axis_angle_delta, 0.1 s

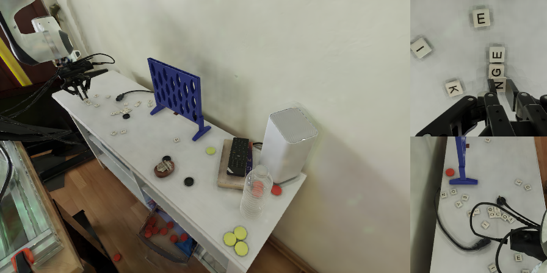R 374 462 27, 1 0 -100, -100 0 -1, 17. Camera 186 -575 569, 50 52 -69, 70 -71 -3

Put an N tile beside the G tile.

position: 0.3 0.7 -1.0; rotation: 0.44 0.52 -0.73 0.7; gripper: 0.0
